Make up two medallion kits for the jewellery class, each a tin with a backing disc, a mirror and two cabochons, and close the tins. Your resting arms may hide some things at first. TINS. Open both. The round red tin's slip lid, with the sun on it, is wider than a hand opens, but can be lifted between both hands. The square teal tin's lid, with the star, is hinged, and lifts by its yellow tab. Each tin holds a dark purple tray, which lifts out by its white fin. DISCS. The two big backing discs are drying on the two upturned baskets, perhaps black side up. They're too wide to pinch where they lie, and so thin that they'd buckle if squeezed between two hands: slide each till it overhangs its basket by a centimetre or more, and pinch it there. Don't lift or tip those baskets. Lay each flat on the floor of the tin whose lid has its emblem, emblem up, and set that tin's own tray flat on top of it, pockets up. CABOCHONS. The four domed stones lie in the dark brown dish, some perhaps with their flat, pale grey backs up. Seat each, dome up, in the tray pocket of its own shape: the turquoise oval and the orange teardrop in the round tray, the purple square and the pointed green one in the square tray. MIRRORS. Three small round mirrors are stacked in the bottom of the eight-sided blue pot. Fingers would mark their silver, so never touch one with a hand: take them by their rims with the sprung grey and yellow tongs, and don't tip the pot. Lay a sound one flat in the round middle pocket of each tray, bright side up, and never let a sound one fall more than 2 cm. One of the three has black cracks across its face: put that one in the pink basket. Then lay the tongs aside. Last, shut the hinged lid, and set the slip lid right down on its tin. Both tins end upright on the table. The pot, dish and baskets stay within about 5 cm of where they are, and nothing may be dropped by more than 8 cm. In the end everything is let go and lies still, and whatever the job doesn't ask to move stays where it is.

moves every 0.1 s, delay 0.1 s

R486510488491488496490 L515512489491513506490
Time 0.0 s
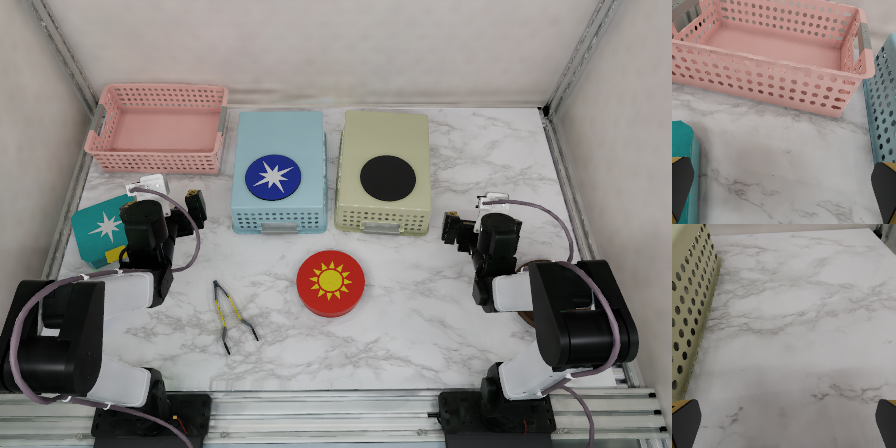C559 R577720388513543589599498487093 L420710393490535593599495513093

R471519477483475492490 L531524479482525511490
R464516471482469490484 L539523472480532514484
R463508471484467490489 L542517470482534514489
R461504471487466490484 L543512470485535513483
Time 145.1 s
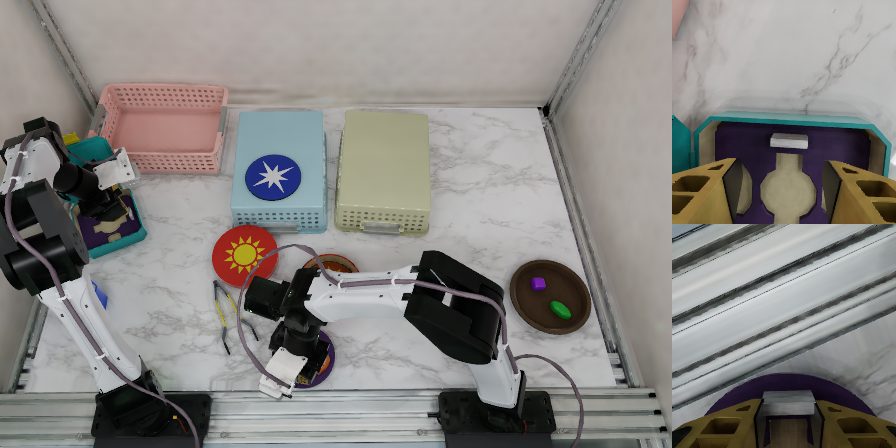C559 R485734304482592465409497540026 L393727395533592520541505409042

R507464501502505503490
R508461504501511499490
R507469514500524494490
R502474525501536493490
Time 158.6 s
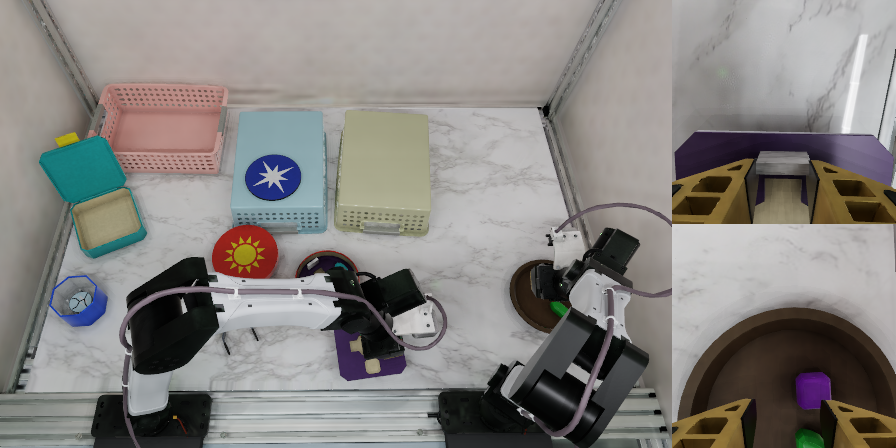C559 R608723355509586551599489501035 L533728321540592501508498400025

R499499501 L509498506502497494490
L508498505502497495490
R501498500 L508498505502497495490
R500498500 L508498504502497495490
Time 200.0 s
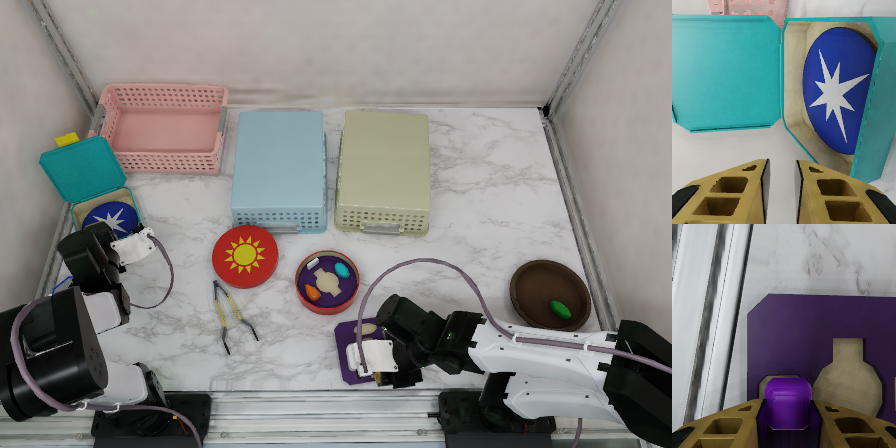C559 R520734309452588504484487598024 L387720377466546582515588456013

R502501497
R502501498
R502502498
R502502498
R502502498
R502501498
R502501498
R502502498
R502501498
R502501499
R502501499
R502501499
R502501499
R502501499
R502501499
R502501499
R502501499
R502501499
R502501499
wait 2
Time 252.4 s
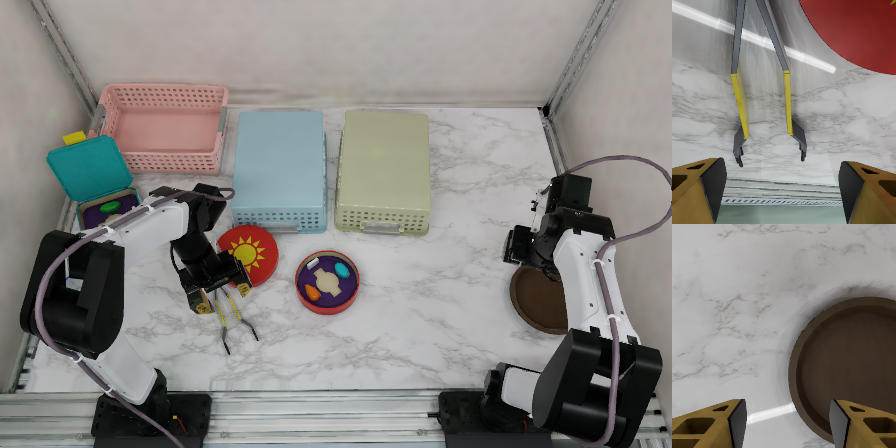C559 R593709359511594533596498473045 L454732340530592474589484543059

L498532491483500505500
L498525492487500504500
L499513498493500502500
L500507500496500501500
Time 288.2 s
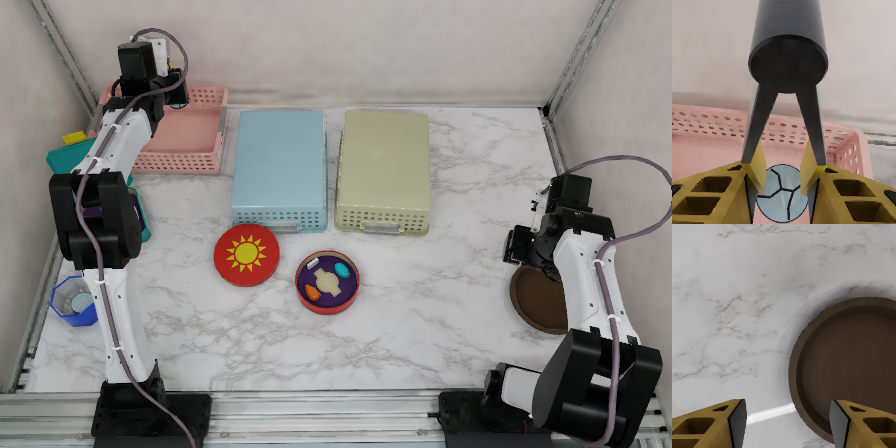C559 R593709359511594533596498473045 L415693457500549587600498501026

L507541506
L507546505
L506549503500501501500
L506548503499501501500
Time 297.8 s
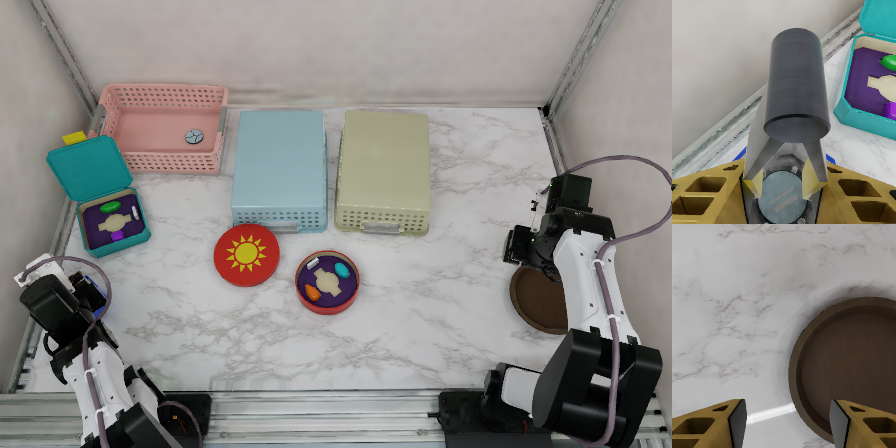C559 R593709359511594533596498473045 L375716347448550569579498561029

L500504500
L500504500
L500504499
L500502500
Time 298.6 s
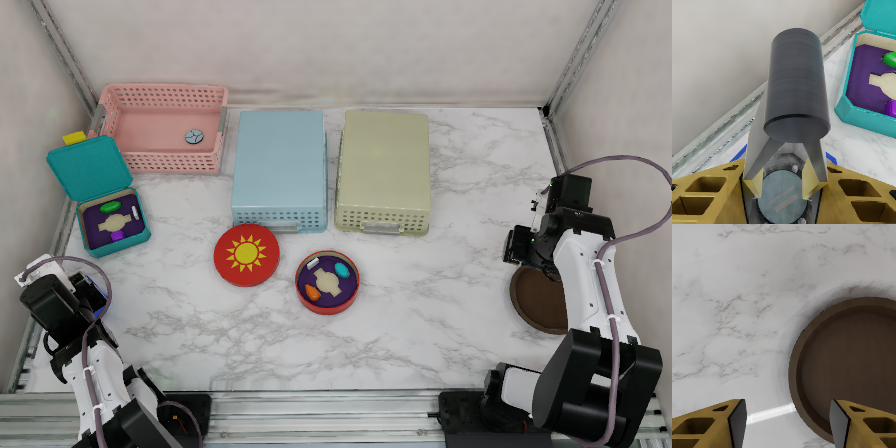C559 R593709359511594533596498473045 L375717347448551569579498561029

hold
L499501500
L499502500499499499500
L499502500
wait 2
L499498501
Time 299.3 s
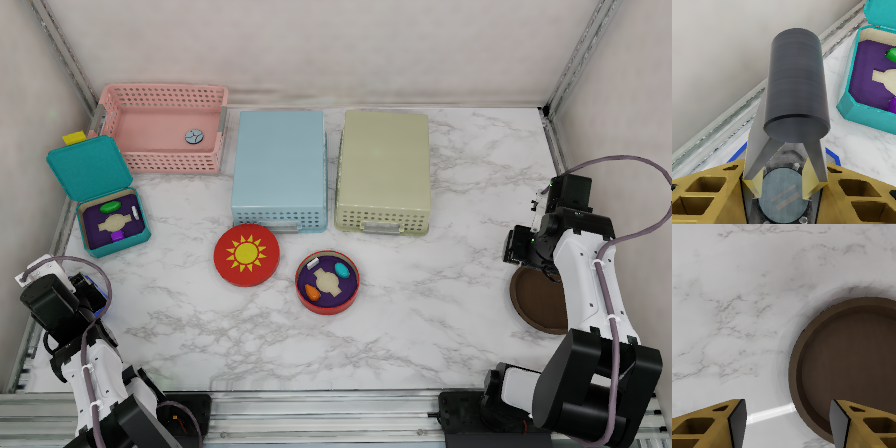C559 R593709359511594533596498473045 L375718347448552568579498562029

L499498501
L499498501
L499497501
L499497501
L499497501
L499497501
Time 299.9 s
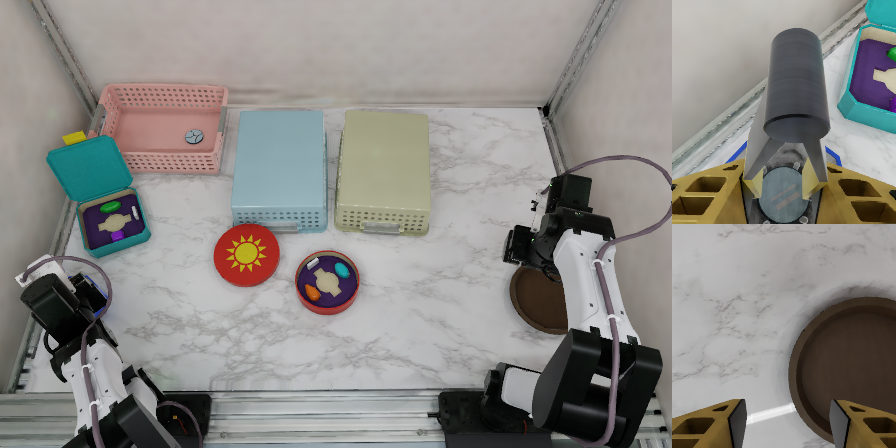C559 R593709359511594533596498473045 L375718347448552567578498562029

L499497501
L499497501
L499497501
L499497501
L499497501
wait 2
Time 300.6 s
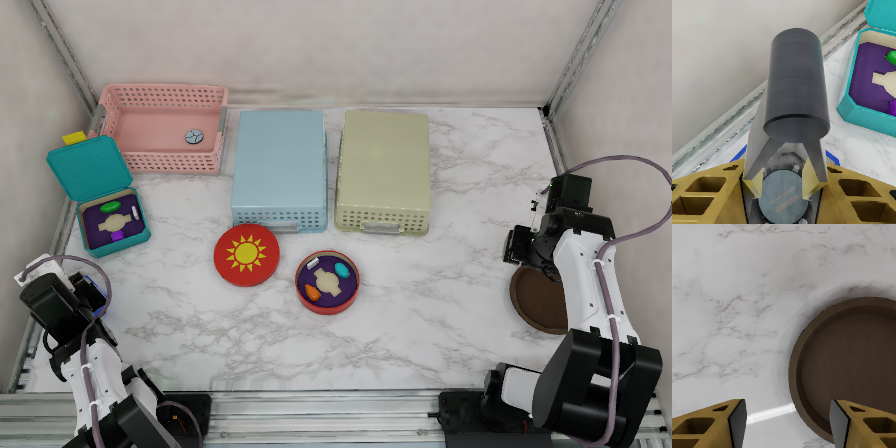C559 R593709359511594533596498473045 L375717347448552568578498562029

hold
hold
L501501500500501500489
L501501500500501500489
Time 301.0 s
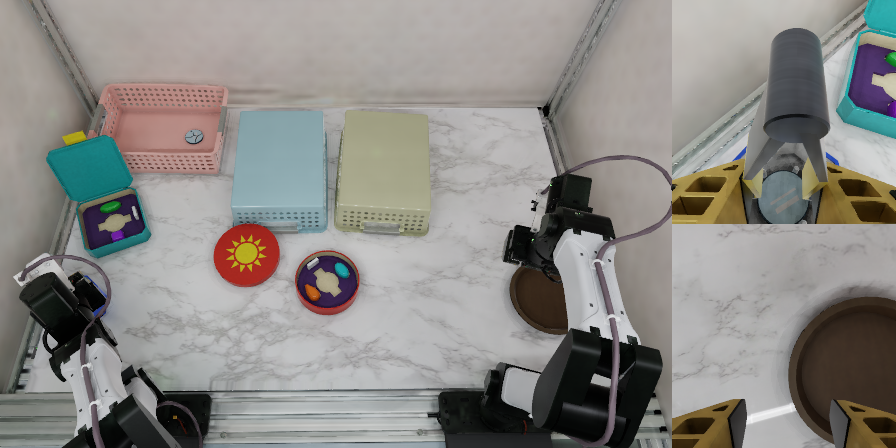C559 R593709359511594533596498473045 L375717347448552568578498562028

L501501500500501500493
L500502500500500499493
L500502499500500500493
L501500499499500499490
L502499499
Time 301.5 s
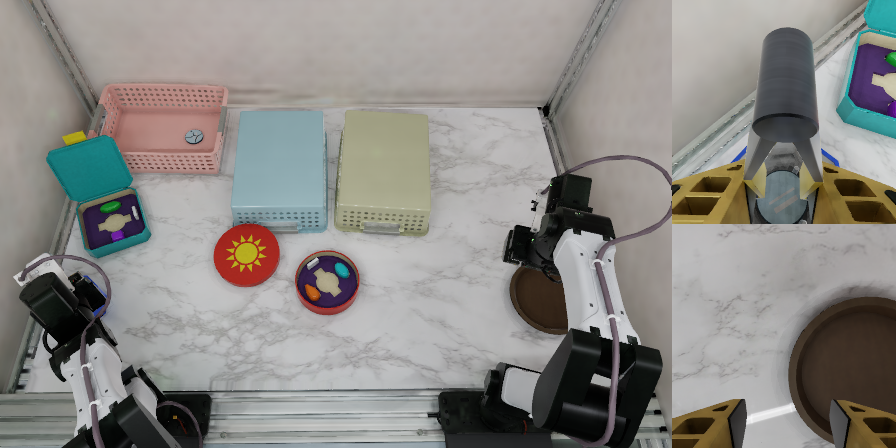C559 R593709359511594533596498473045 L375717347448552568578498562026

L502497499
L502497498
L502494497497500498490
L503492496497500498490
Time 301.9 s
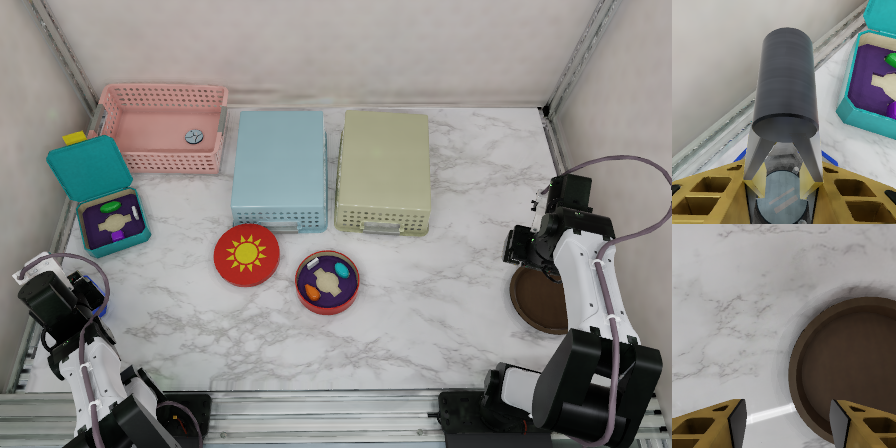C559 R593709359511594533596498473045 L375716347448552567578498562026

L504489496497500497490
L505489495497500497490
L505487494496500496490
L506485494496500496490
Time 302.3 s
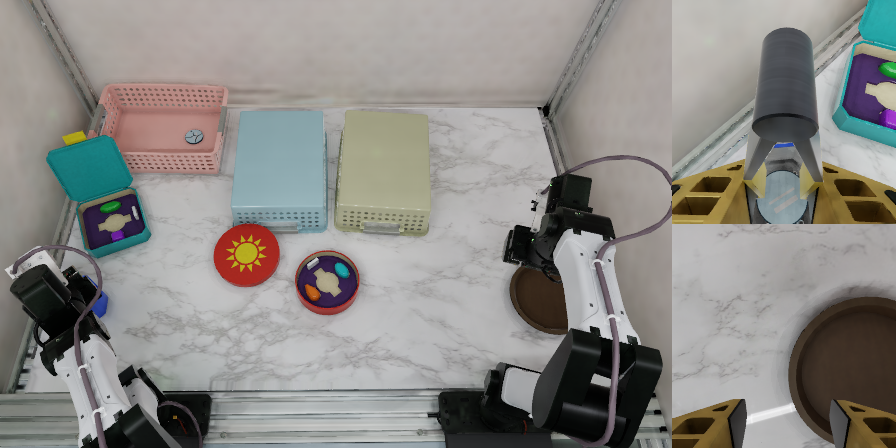C559 R593709359511594533596498473045 L375711347448553567578498562026

L505480494497500497490
L505477494497500497490
L503469500499501499490
L501462506500501500490
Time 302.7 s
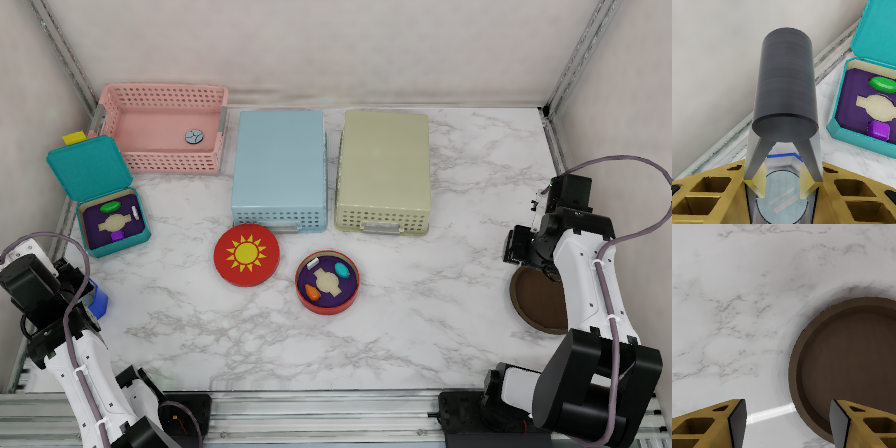C559 R593709359511594533596498473045 L374702348448553567578498562026

L501466525501505501490
L502474541501508500490
L504490553499510499490
L504492557500509500490
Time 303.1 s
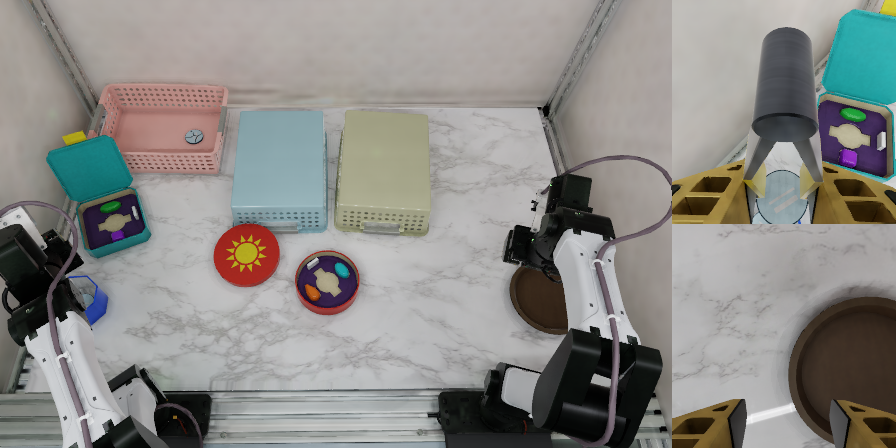C559 R593709359511594533596498473046 L375690357453551572583498555026

L507487562503509502490
L508480566506509504490
L510483566508509504490
L512490564508508504490
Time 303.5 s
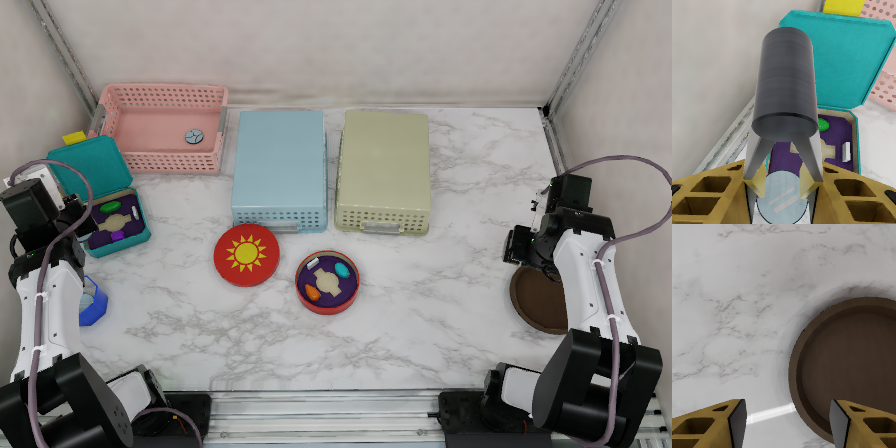C559 R593709359511594533596498473046 L380692377465555576590498543026

L508502545508505503490
L503508529508501503490
L498520512506499502490
L500535503503498501490
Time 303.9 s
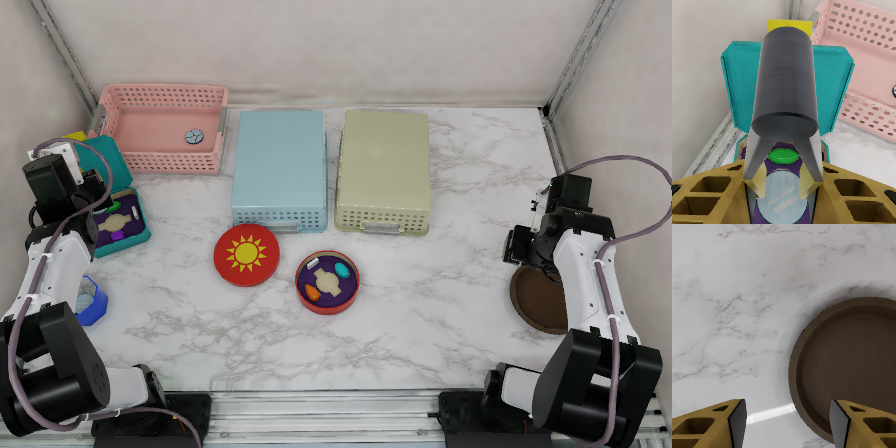C559 R593709359511594533596498473046 L383694391470551581593498536026

L502542497498499499490
L503536494496499498490
L501518497
L501508498
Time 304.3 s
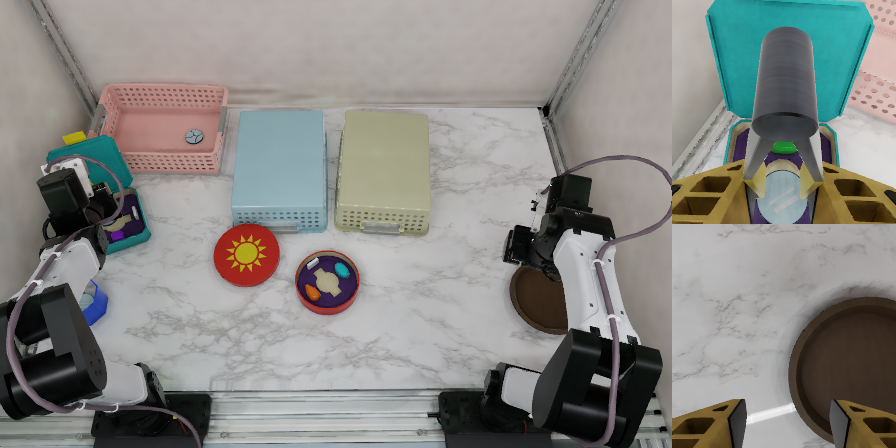C559 R593709359511594533596498473046 L384704390470553579593498536026

L501508498
L501510497
L501510497
L501511496
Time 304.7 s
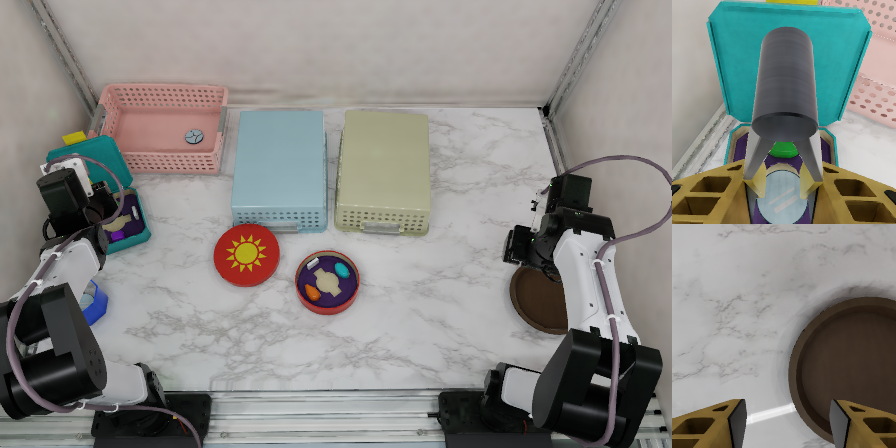C559 R593709359511594533596498473046 L384704391470552580593498537026

L501510497
L501506498
hold
hold
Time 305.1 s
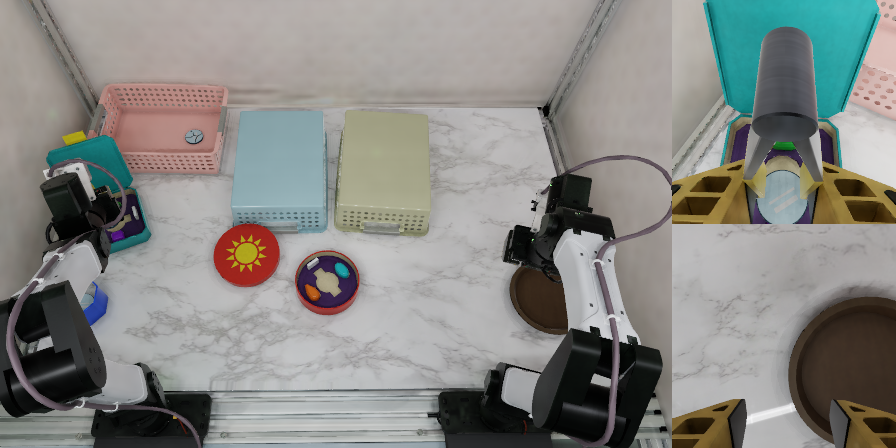C559 R593709359511594533596498473046 L384706390470553579593498537026

hold
hold
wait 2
L498502504502500502490
L496504508504501503490
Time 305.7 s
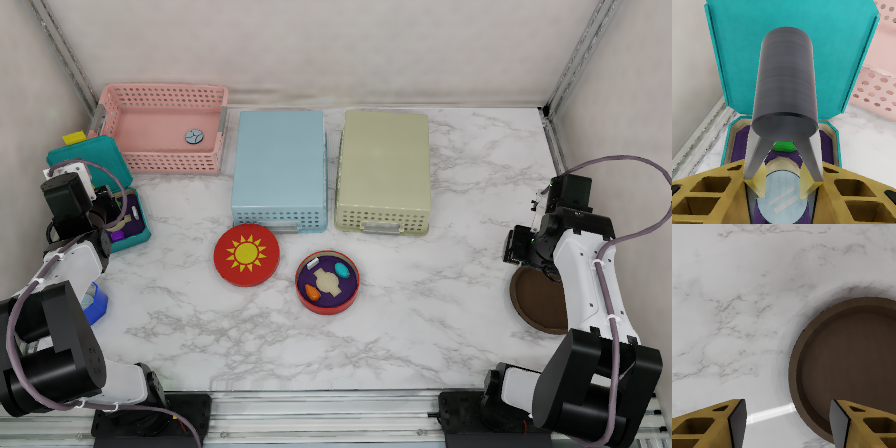C559 R593709359511594533596498473046 L384706390469553579593498537026

L495505512505501505490
L494504515506501506490
L494501513505501505490
L495501510503501504490
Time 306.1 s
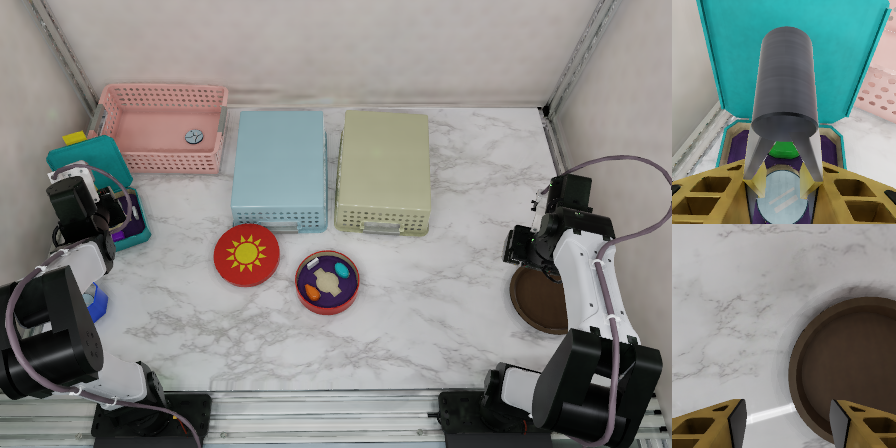C559 R593709359511594533596498473046 L383710393468550581593498538026

L497502507501501503490
L497505505499501502490
L498508504497501502490
L498508504497502501490
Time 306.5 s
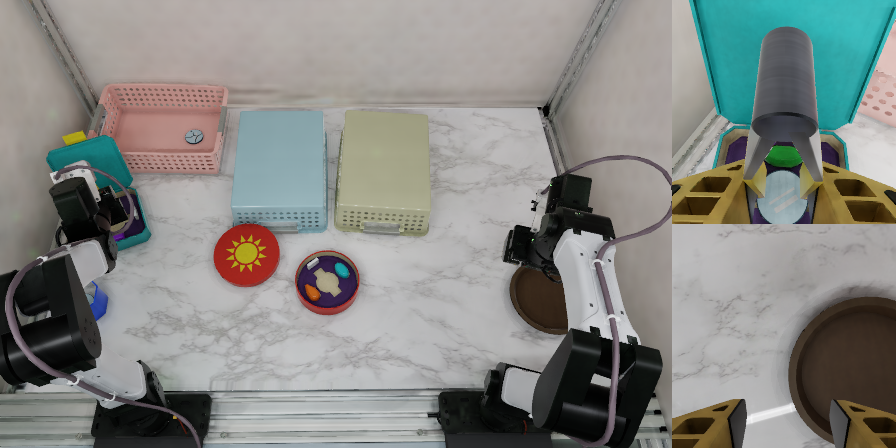C559 R593709359511594533596498473046 L382712394468549581593498538026

L498508505497502501490
L498507506497502501490
L497505506498502502490
L497502507499502502490
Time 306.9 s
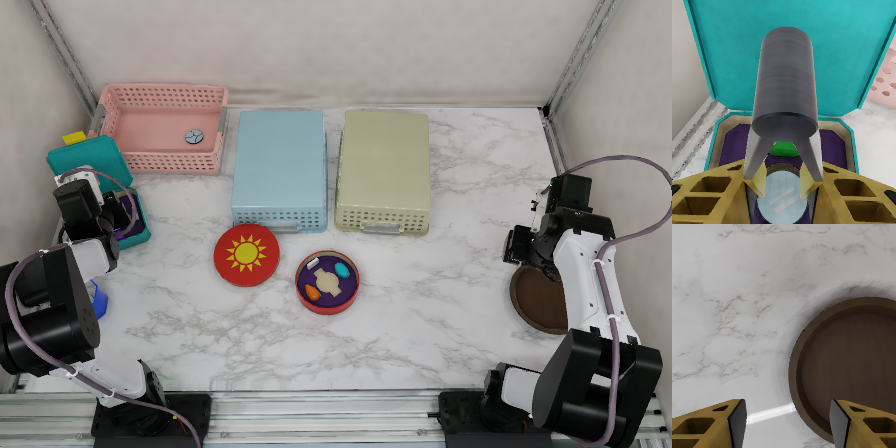C559 R593709359511594533596498473046 L382717394469553579593498538026

L497498507
L497498506
L498497505
L498497505
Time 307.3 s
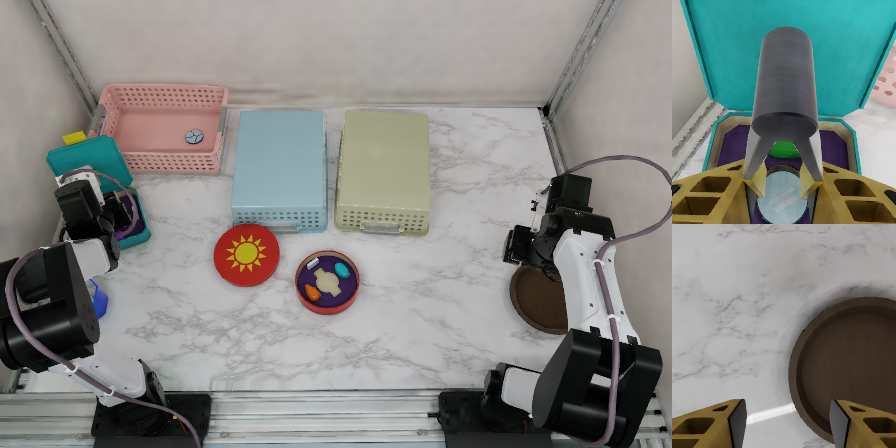C559 R593709359511594533596498473046 L382718395468553579593499538026

L498497505
L498497505
L498497504
L499497503
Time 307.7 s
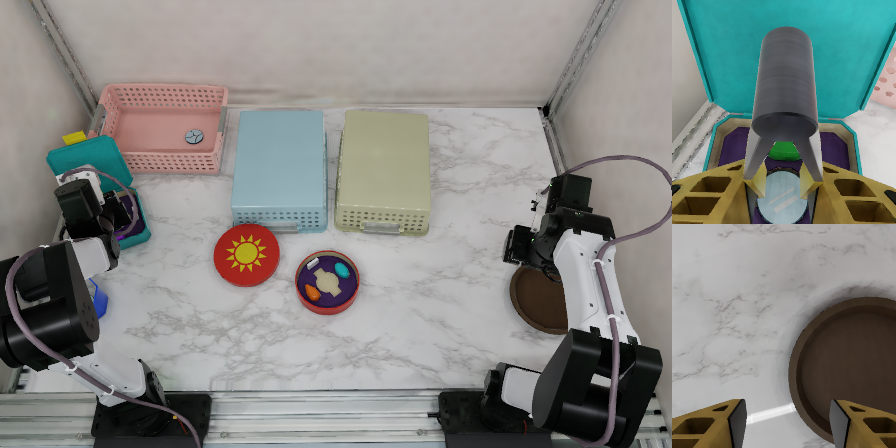C559 R593709359511594533596498473046 L382717395468553579593500537026

hold
hold
L500503498
L501503498
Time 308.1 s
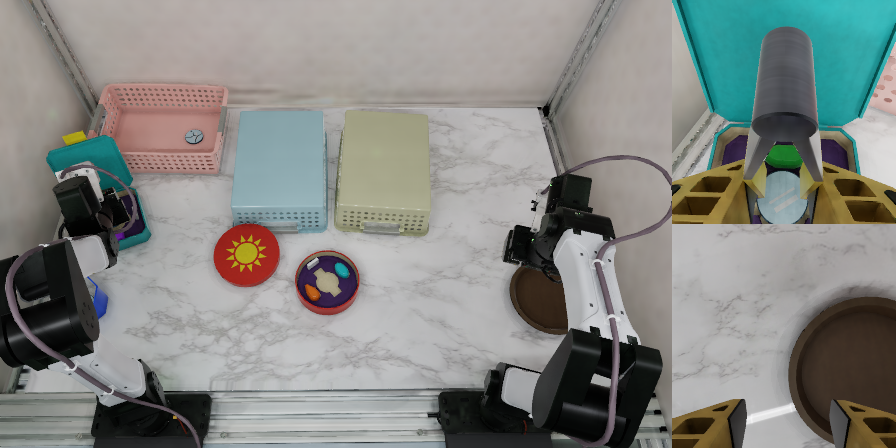C559 R593709359511594533596498473046 L381716396468552579593501537026

L501502499
hold
hold
hold
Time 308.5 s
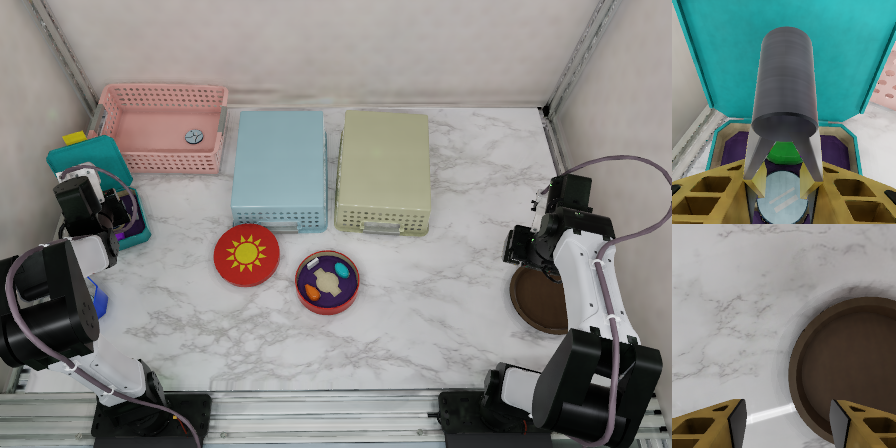C559 R593709359511594533596498473046 L382717396469553579593501536026

hold
L501502500
L501504500499500499490
L501504500
L501503500
L501503500
L502503500
L501503500
L501504500
L501504500
L501504500
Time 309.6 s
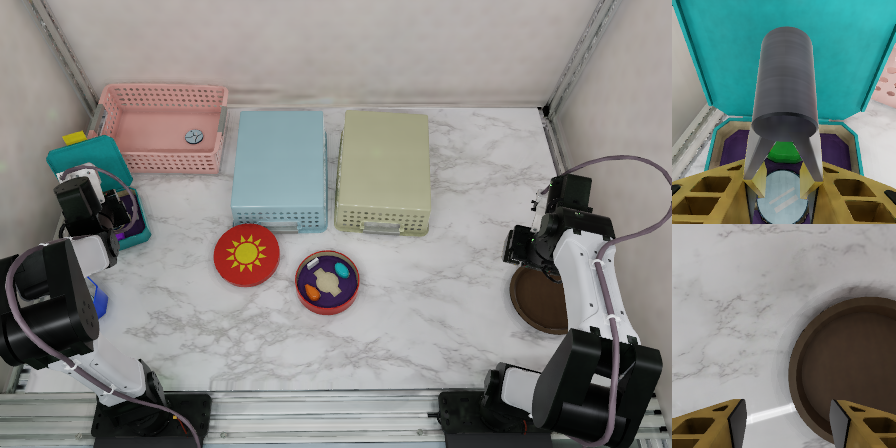C559 R593709359511594533596498473046 L382718396469554578593501536026

L501503500
L501503500
L501503500
L501503500
L501503500
L501503500
L501503500
L501503499
L501503499
L501503499
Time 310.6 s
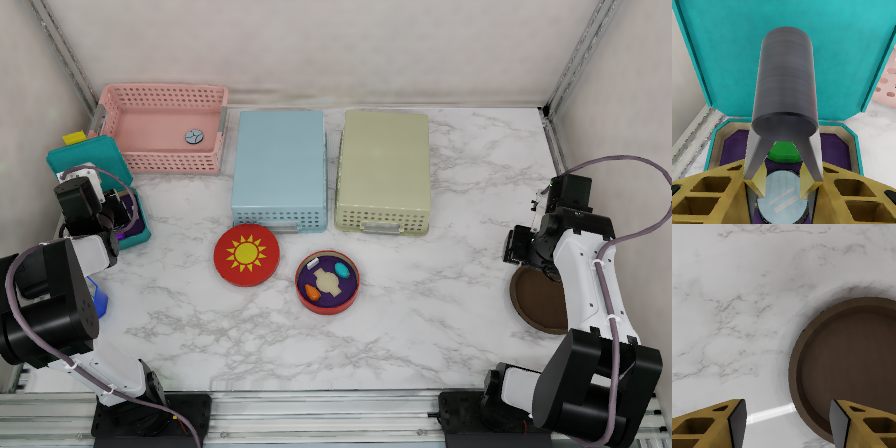C559 R593709359511594533596498473046 L381718396469553579593501537026

L501503499
L501503499
L501503499
L501503498
L501503498
L501503498
L501504498498500499490
L501504498
L501504498
L502504498
L502504498
L502505498
L502506498
L502506498
L502506498
L502506498
L502506498
L502506498
L502506498
L502506498498501500504
L502506498498501500490
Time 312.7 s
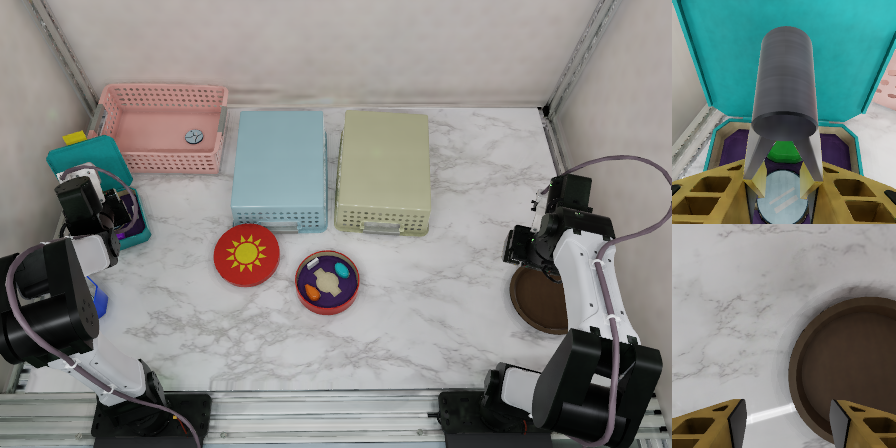C559 R593709359511594533596498473046 L381718396468553578593501537026

L502507498497501499493
L502507498497501499493
L503507498497501499493
L503507498497502499490
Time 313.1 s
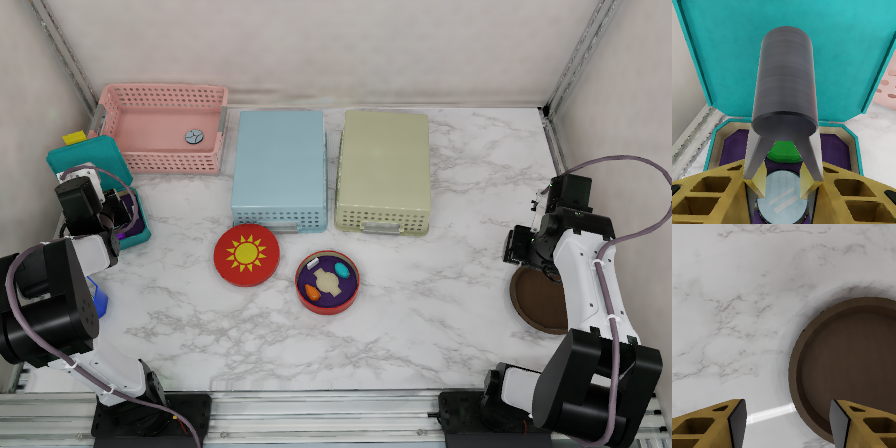C559 R593709359511594533596498473046 L381718396468553578593501537026

L503507499497502499490
L504507499497502499490
L504508499497502499490
L504509499497502499490
L504509499497502499490
L504509499497502499490
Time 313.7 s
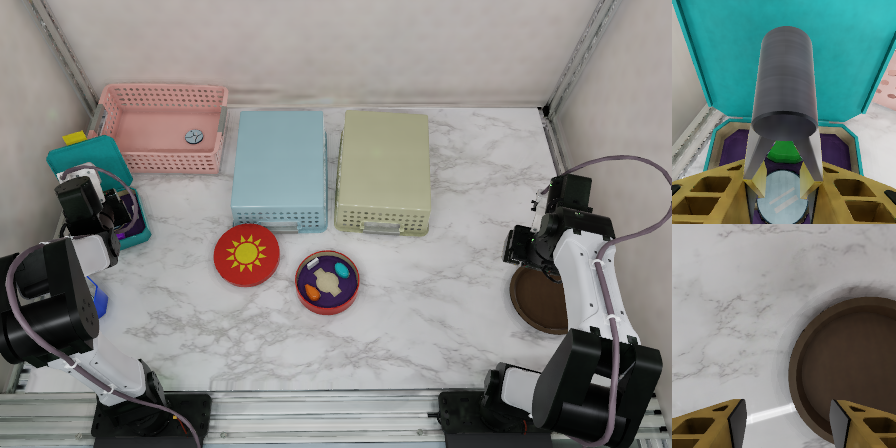C559 R593709359511594533596498473046 L381718396468553579593501537026

L504509498497502499490
L504509498497502499490
L504509498496502499490
L504509498496502499490
L504509498496502499490
L504509498496502499490
L504510498496502499490
L504511498496502499490
L505511498496502499490
L505511498496502499490
L506511498496502499490
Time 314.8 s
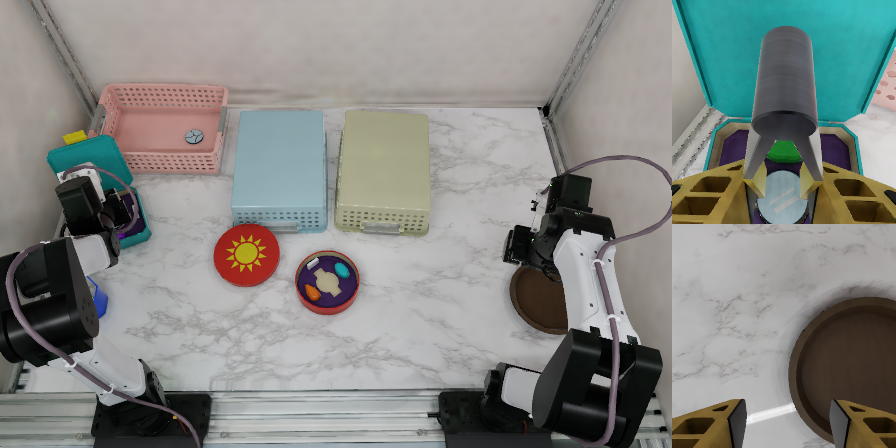C559 R593709359511594533596498473046 L381718396468553579593501537026

L506511498496502499490
L506512497496502499490
L506513497495502498490
L506513497495503498490
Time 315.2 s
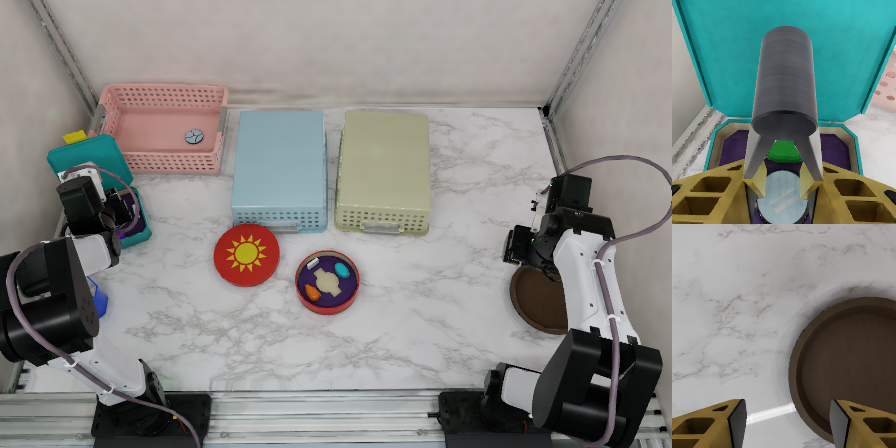C559 R593709359511594533596498473046 L382718397468552579593501537026

L506513497495503498490
L506513497495502498504
L506513497495502498490
L506513496495502498493
L505513496495502498493
L505513496495502498493
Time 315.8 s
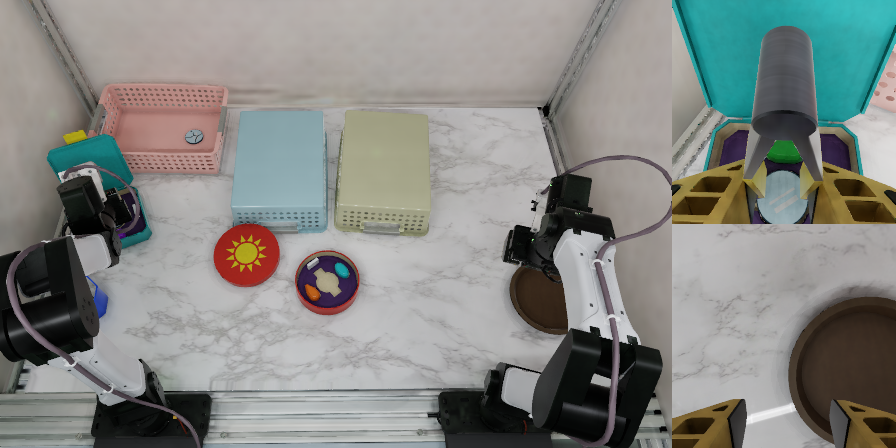C559 R593709359511594533596498473046 L382718397468552579593501537026

L506513496495502498490
L507495493500502500490
L508477490505502501490
L506477493504502501490
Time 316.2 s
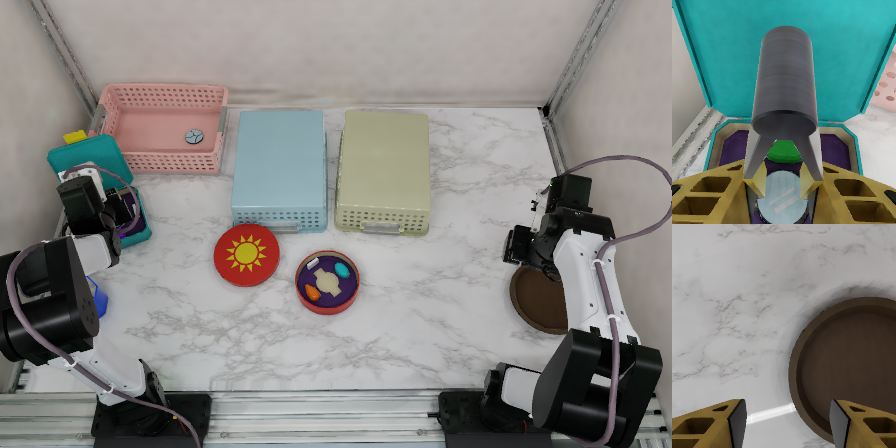C559 R593709359511594533596498473046 L382718396468553579593501537026

L501476498505502501490
L497485504504501501490
L497494506502501500490
L496496507
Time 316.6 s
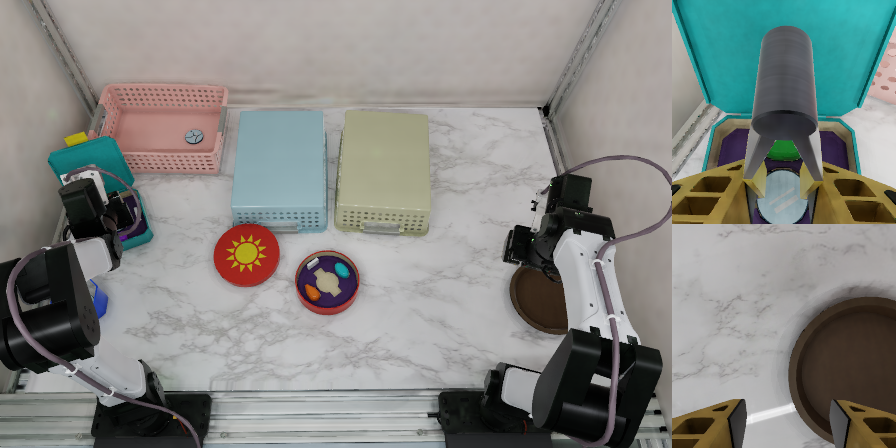C559 R593709359511594533596498473046 L383718395469554578593501537026

L496497507501501500490
L497494506
L497494505502501500504
L497494504502501500490
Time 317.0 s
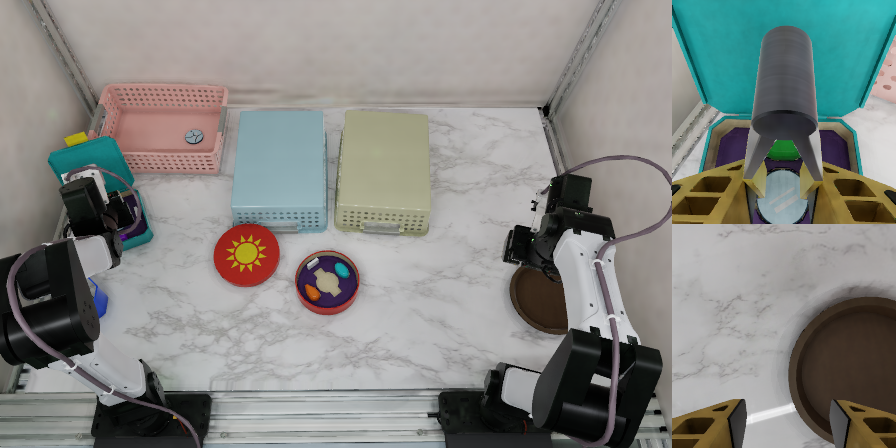C559 R593709359511594533596498473046 L383719396469554578593501537026

L497493504502501500493
L497494504502501500493
L497494504502501500493
L498494504
